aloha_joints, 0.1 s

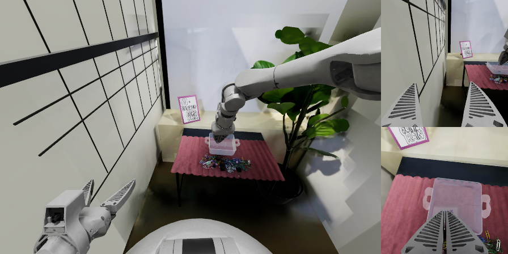R joints 55 -27 -129 -77 155 -27 -41, 664 -139 84, 38 0 -92, -1 -100 0, 3. L joints 127 -2 -9 -164 -6 16 -6, 343 262 189, 95 0 -33, -1 -100 -2, 119. Base. Camera 40 24 609, 82 -2 -57, -3 -100 -1
[2.224, -0.043, -0.165, -2.870, -0.100, 0.277, -0.097, 0.99, 0.963, -0.466, -2.252, -1.344, 2.707, -0.472, -0.709, 0.02, 0.000, 0.000, 0.000]

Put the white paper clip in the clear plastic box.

[2.224, -0.043, -0.165, -2.870, -0.100, 0.277, -0.097, 0.99, 0.935, -0.451, -2.252, -1.316, 2.695, -0.472, -0.692, 0.00, 0.000, 0.000, 0.000]
